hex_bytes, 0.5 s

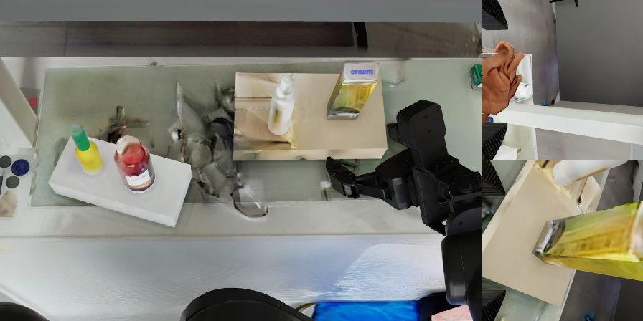R 205 844 397, -39 64 66, 86 0 51, 105. L -440 693 247, 13 27 95, 99 -1 -13, 105. Camera 857, 3 92 40, 100 -3 0

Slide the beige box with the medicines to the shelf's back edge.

82C7C98377FE800804000800800800800800800000
